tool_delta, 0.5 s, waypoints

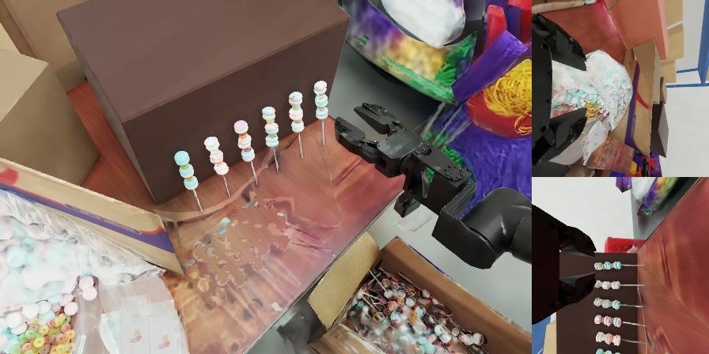R 201 690 517, -53 27 80, -83 0 -55, 40. L -492 587 -63, 3 58 82, 100 0 -4, 82. Camera 853, 4 88 47, 100 -4 0

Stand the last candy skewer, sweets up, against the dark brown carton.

R493503496499500500501
